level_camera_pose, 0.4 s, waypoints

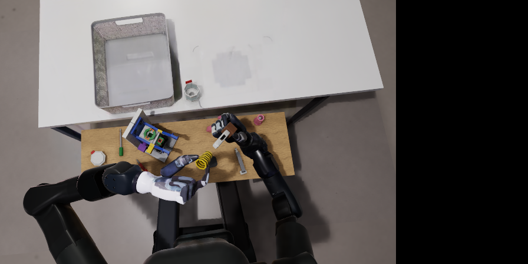R 83 764 182, 7 -98 -19, -60 -19 77, 28, tips -55 89 160, -59 137 172, -48 91 112, -66 101 104, -85 106 97. L 5 671 79, 66 -43 61, 72 13 -68, 26, tips -5 94 163, -6 148 169, 13 109 112, 26 107 111, 47 108 113. Camera 1061, -1 97 22, 100 1 0
R521691295507402481440481577028t500500500i500500500m500500500r500500500l500500500 L501668270566457561572513432026t500500500i500500500m500500500r500500500l500500500

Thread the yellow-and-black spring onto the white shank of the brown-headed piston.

R521691295507402481440481577000 L503670272566457561572514432000
